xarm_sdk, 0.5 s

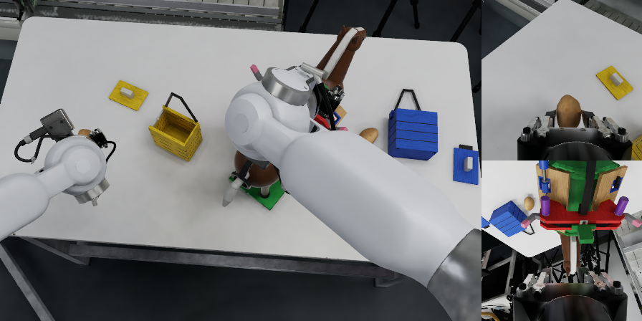R 603 -173 364, 61 -38 -70, 56 83 3, 39. L 582 315 108, 50 26 -83, 55 -83 7, 40. Camera 184 -41 1081, 35 1 -94, 4 -100 0
right.set_servo_cartesian([603.2, -173.3, 364.3, 177.2, 45.6, 144.1])
right.set_gripper_position(374)
left.set_servo_cartesian([582.0, 315.1, 108.0, 175.2, -34.0, 36.0])
left.set_gripper_position(384)

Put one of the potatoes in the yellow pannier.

right.set_servo_cartesian([603.2, -173.0, 364.5, 177.1, 45.7, 144.0])
right.set_gripper_position(378)
left.set_servo_cartesian([595.0, 237.8, 132.6, 164.6, -36.8, 43.9])
left.set_gripper_position(0)
